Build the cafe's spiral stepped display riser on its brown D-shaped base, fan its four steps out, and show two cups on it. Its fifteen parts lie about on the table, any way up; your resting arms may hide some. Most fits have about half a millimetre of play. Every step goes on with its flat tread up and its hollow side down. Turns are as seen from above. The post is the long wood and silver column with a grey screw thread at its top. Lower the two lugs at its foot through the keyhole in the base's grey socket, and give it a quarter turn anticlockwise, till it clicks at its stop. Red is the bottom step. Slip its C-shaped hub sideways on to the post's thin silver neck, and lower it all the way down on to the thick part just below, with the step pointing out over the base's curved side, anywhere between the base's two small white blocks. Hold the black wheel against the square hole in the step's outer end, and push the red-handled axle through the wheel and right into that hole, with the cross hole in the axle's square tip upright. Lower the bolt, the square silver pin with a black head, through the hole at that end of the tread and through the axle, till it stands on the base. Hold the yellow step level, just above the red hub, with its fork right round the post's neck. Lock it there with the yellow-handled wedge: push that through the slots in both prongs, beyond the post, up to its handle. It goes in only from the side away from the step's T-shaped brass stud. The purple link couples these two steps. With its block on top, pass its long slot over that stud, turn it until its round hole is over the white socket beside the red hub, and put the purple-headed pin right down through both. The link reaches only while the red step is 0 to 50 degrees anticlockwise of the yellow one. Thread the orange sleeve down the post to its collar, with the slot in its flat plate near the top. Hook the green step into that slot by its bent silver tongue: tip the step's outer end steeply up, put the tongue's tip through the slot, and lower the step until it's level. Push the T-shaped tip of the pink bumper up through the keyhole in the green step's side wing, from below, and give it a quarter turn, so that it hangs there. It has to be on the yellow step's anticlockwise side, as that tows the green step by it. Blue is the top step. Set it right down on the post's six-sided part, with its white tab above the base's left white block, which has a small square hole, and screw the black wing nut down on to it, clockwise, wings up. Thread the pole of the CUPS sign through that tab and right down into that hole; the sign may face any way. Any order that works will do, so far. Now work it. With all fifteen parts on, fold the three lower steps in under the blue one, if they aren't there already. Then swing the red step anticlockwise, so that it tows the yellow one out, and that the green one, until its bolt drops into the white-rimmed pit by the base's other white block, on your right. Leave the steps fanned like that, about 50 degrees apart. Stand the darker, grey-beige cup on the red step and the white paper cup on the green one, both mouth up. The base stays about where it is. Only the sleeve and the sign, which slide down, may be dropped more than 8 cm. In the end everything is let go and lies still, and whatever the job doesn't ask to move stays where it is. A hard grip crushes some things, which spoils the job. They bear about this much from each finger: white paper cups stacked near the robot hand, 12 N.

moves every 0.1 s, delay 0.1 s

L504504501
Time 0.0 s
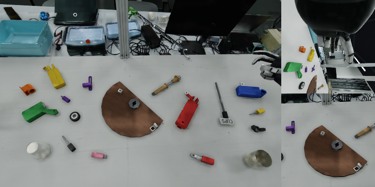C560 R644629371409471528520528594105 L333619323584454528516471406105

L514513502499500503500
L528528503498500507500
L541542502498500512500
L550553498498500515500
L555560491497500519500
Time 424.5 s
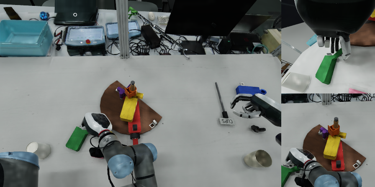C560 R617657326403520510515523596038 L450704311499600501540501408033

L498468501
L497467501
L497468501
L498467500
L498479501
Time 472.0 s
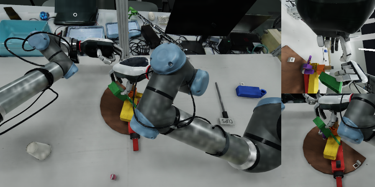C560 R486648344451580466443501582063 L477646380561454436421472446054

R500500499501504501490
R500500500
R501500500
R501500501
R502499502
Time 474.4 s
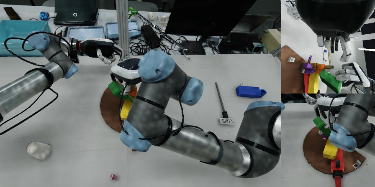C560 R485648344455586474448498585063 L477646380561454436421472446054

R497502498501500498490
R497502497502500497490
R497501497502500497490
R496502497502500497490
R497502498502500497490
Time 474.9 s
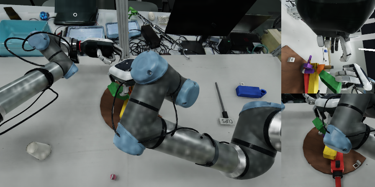C560 R484649344459588477448499586063 L477646380561454436421472446054

R497502497502500497490
R497501497502500497490
R496502497502500497490
R496502498502500497490
R496502498502500497490
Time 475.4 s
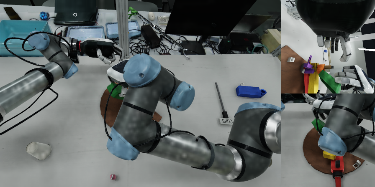C560 R483650343463591479448498586063 L477646380561454436421472446054

R497501498501500497490
R498501498
R498501498501500498490
R497501497502500498490
R497502497502500497490
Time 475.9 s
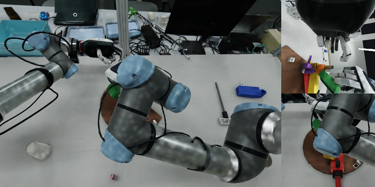C560 R483650343466592481448499586063 L477646380561454436421472446054

R497502498502500497490
R497502498502500497490
R497502498502500497490
R497502498
R497502498501500497490
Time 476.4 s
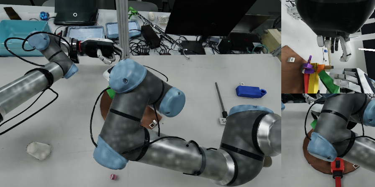C560 R482651342471594484448498586063 L477646380561454436421472446054

R497502498502500497490
R497501498502500497490
R497502498502500497490
R497502498501500497490
R498501498
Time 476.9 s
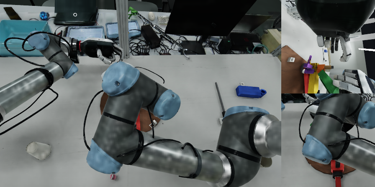C560 R481652342475596487449498586063 L477646380561454436421472446055

R498501498501500498490
R498501498502500498490
R497502498502500497490
R498502498502500497490
R497502498502500497490
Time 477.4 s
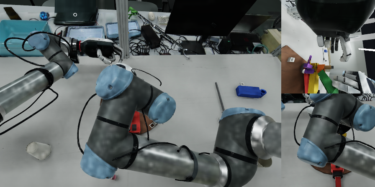C560 R480652341478597489449498586063 L477646380561454436421472446055

R498502498502500497490
R498502498501500497490
R498502498501499497490
R498502498502500497490
R498503498502500497490
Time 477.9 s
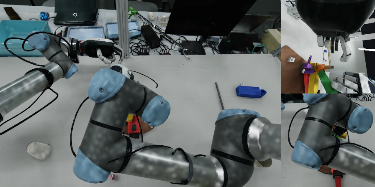C560 R480653341483598492448498586063 L477646380561454436421472446055

R497502498502500497490
R498502498501500497490
R498502498
R498502499501500498490
R498502498502500497490
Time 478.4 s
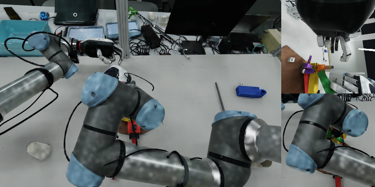C560 R479654340486599494449498586063 L477646380561454436421472446055

R498502498502500497490
R498502498502500497490
R498503499502500497490
R498503498502500497490
R498502498502500497490
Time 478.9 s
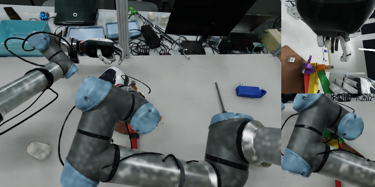C560 R478655340491600497448498586063 L477646380561454436421472446055

R498502498501500497490
R498502499502500497490
R498502499502500497490
R498502498502500497490
R498503498501500497490
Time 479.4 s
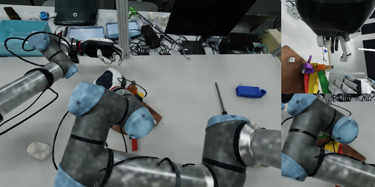C560 R478656340495600500448497586063 L477646380561454436421472446055

R498502498
R499502499501500497490
R499502499502500497490
R498503498502500497490
R498502498502500497490
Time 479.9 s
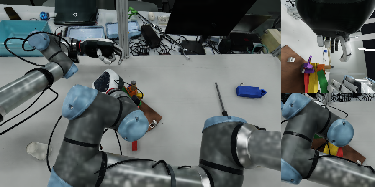C560 R477657339499600502448498586063 L477646380561454436421472446055

R498503498502500497490
R499503498502500497490
R499502499502500497490
R498502499501500497490
R498503499501500497490
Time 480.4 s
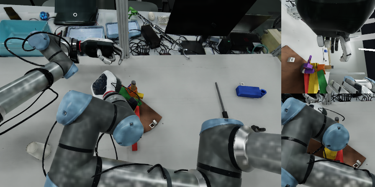C560 R476658339503600505448497586063 L477646380561454436421472446055

R498503498501500497490
R499503498502500497490
R499503498502500497490
R499502499
R499502499501500497490
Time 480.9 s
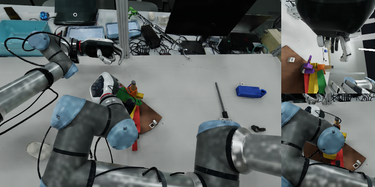C560 R476659339508599508448497586063 L477646380561454436421472446055

R499502499501500497490
R499503498502500496490
R499503498502500497490
R499503498502500497490
R499503499502500497490
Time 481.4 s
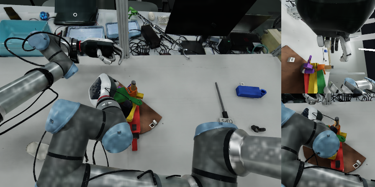C560 R475660339512599510448497586063 L477646380561454436421472446055

R499503499502500497490
R499503499502500497490
R499502499501500497490
R499502499501500497490
R499503499502500497490
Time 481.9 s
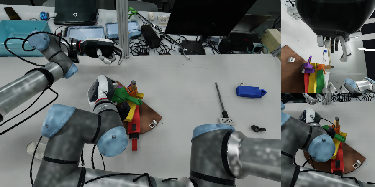C560 R475661338516598513448497585063 L477646380561454436421472446055

R499503498502500497490
R499502499502500497490
R500502499
R500502499502500497490
R500503499502500497490
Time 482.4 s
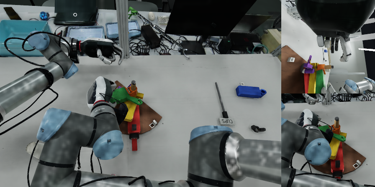C560 R475662338520597515448497585063 L477646380561454436421472446055

R500503499502500496490
R500503499501500497490
R500503499501500497490
R500503499502500497490
R500503499502500497490
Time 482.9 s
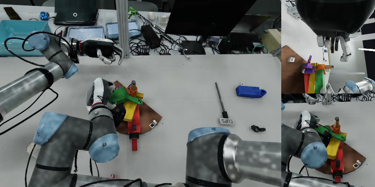C560 R474663338524596518448497585063 L477646380561454436421472446055

R500503499502500497490
R500503500502500497490
R500503500502500496490
R500503499502500496490
R500502499501500497490
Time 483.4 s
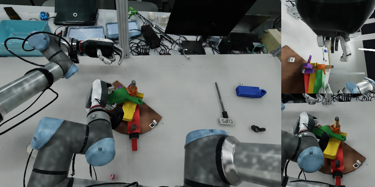C560 R474665338528594521448497585063 L477646380561454436421472446055

R500502499501500498490
R500502500502500497490
R500503500502500497490
R500503499502500497490
R500502500502500497490
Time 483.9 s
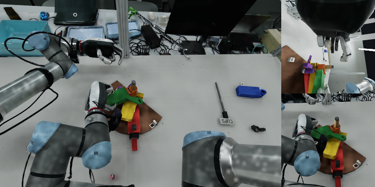C560 R474666338532592523448497585063 L477646380561454436421472446055

R500503499502500497490
R500503500502500496490
R500502499502500497490
R500503499502500497490
R500502499502500497490
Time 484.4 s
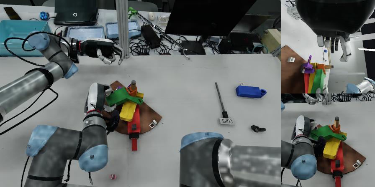C560 R474667338536590526447497585063 L477646380561454436421472446055

R500503500501500497490
R500503500501500497490
R500502500501501497490
hold
hold
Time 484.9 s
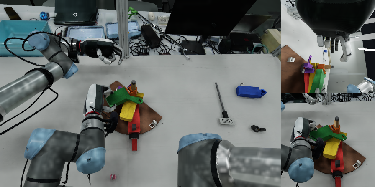C560 R474668338540588527448497585063 L477646380561454436421472446055

hold
hold
R505499495501494500490
R508499490501489500490
R510501488500487500490
R510503488499487499490
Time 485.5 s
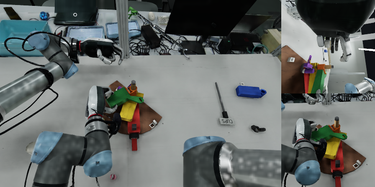C560 R475668336537587531441496581063 L477646380561454436421472446055

R511502489500487499490
R511502489500487500490
R510502491500489500490
R510502492500489500490
R510501493500490499490
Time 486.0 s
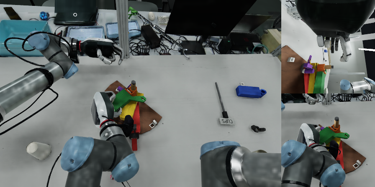C560 R479668331531588537427497568063 L477646380561454436421472446055

R509501494500491500490
R508500495500492500490
R508500496500492500490
R508500497500493499490
R507501498500494500490
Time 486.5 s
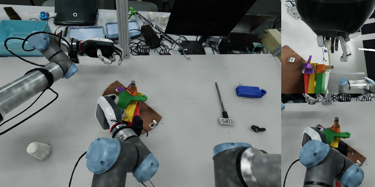C560 R483668328526587541418497557063 L477646380561454436421472446055

R506501498500495500490
R505500498500495500490
R504500498500496500490
R505500499500496500490
R504500499500497500490
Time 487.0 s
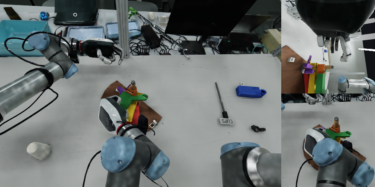C560 R485668327522588543414497551063 L477646380561454436421472446055

R505500500500497500490
R504500499500497500490
R504500500500497500490
R503500499500497499490
R503500500
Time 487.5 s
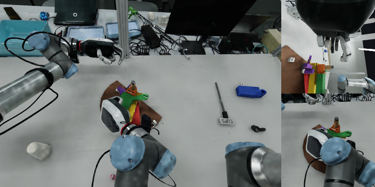C560 R486668326520588544412497547063 L477646380561454436421472446055

R503500499500497500490
R504500500
R504500500500497500490
R503500500
R503500500500497500490
